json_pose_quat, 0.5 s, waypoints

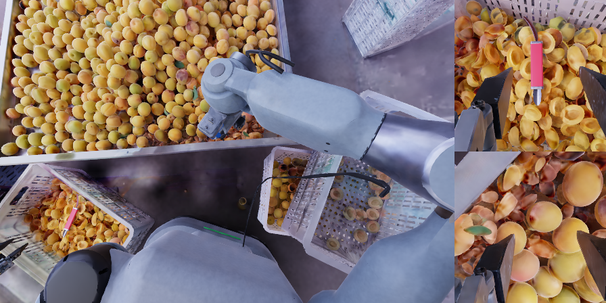R 421 86 481, 11 1 -99, 32 95 4, 50. L -152 638 402, 54 0 -84, 1 -100 0, 50. Camera 209 29 1146, 17 5 -98, 29 -96 0
{"right": {"position": [0.421, 0.086, 0.481], "rotation": [0.052, 0.162, 0.985, 0.012], "gripper": 0.050}, "left": {"position": [-0.152, 0.638, 0.402], "rotation": [0.001, 0.959, 0.003, 0.283], "gripper": 0.050}}

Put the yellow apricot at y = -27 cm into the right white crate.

{"right": {"position": [0.426, 0.089, 0.428], "rotation": [0.051, 0.155, 0.986, 0.019]}}
